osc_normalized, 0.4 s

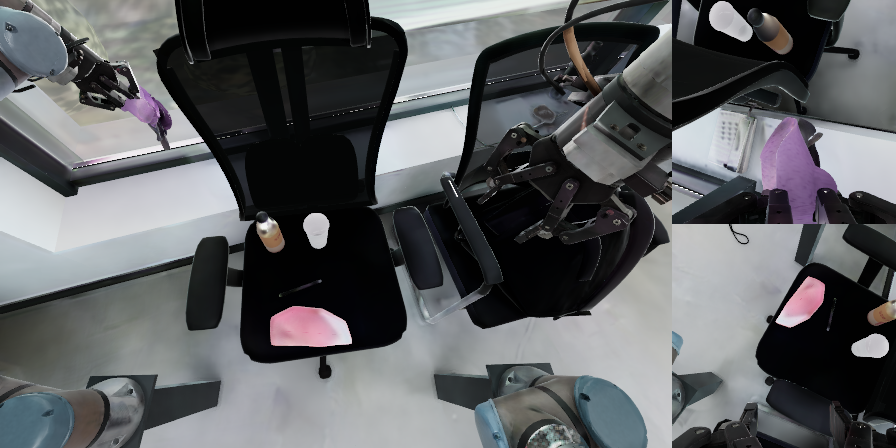R 258 -259 643, -2 17 -98, 83 56 8, 61. L 645 426 512, 14 -31 -94, -40 85 -34, 17. Camera 88 -30 950, 47 -2 -88, -3 -100 0

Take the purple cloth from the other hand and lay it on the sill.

[0.000, 0.000, 0.000, 0.000, 0.000, 0.000, -0.39, 0.231, 0.193, -0.663, 0.000, 0.000, 0.000, 1.00]
